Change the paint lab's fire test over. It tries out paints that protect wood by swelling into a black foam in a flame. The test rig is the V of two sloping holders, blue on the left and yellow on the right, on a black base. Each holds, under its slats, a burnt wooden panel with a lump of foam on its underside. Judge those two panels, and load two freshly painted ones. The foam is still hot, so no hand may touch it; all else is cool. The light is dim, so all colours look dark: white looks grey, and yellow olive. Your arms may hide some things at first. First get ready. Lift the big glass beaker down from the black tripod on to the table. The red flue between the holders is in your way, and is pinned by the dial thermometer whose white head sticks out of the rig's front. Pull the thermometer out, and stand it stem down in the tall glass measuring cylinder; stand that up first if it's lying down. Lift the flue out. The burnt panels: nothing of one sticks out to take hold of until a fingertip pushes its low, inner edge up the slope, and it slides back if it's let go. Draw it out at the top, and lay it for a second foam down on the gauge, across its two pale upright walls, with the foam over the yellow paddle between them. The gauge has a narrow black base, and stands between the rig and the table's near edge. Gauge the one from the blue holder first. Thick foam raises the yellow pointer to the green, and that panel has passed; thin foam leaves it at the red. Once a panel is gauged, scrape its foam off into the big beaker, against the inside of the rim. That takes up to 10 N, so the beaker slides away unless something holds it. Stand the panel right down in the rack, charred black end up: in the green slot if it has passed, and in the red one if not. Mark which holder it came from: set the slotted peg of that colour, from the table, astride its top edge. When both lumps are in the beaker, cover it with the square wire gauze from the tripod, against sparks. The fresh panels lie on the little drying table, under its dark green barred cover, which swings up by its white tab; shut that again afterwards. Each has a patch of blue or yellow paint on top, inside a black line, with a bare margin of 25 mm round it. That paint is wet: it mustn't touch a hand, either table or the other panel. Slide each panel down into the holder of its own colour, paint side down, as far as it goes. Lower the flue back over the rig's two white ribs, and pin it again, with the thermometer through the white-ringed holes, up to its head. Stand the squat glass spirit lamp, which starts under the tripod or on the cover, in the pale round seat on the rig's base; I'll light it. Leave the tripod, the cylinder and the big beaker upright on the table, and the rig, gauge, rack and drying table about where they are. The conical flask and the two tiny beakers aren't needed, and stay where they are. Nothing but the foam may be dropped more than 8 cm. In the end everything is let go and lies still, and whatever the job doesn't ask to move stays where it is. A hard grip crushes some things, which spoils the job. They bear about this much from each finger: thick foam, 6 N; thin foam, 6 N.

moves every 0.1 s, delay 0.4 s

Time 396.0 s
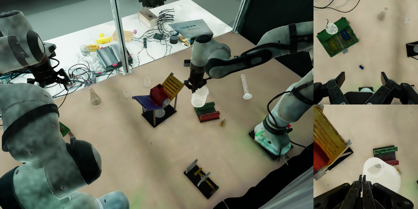C553 R555724437501600500600499506004e663620402 L391669389503600495589499545088e439620286

R483513469501506501496
R487509476502504501496
R486510476502504501496
R484510476502504501496
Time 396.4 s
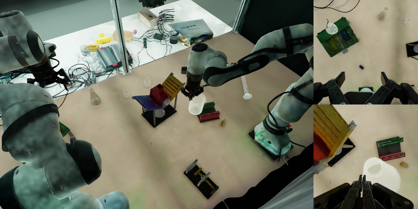C553 R550729427501600499600499501004e659620403 L391669389503600495589499545088e439620286

R481512472502505501496
R484508479502504500496
R481508478502504500496
R478508477502505501496
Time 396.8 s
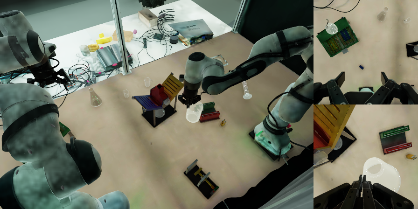C553 R546735417500600498600499496004e656621404 L391669389503600495589499545088e439620286

R475510472502505501496
R479507478502504501496
R479508476502504501496
R477509475501505501496
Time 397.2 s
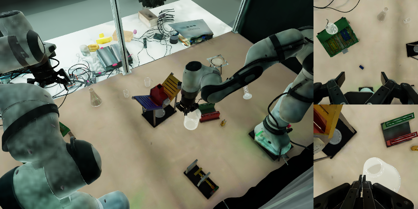C553 R542740408501600499600499492004e651623405 L391669389503600495589499545088e439620286

R475510471501505501496
R478506478501504501496
R477507476501504501496
R475508475501504501496
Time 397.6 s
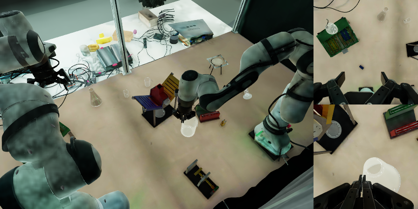C553 R537745399501600499599499487004e645625407 L391669389503600495589499545088e439620286

R473510470502505501496
R477507478501504501496
R476509477501504501496
R476509480501504501496
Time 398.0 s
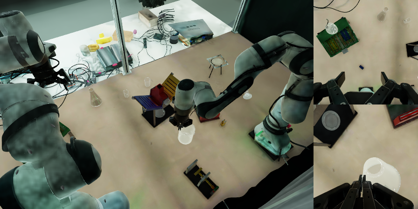C553 R533750389501600499599499483004e638628408 L391669389503600495589499545088e439620286

R475509481502505502496
R478507484502504502496
R482509492502503502496
R485508499
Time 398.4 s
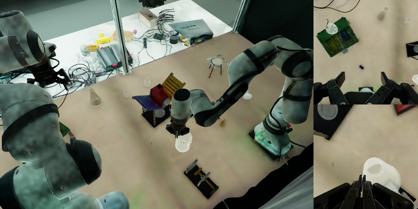C553 R529755379501600499598498479004e631632407 L391669389503600495589499545088e439620286

R487508504
R488506506
R489503506
R490501506
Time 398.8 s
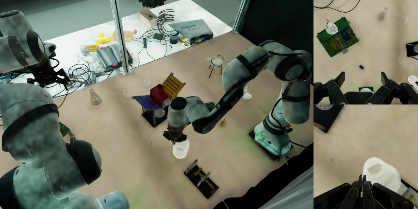C553 R525760372501600499597498476004e626636406 L391669389503600495589499545088e439620286

R491500506
R492503507
R492505507
R492505507
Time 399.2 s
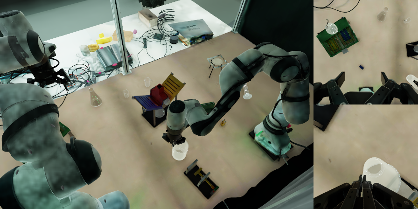C553 R524764372501600499597498475004e623639407 L391669389503600495589499545088e439620286

R492505507
R492505507
R492505507
R492505507
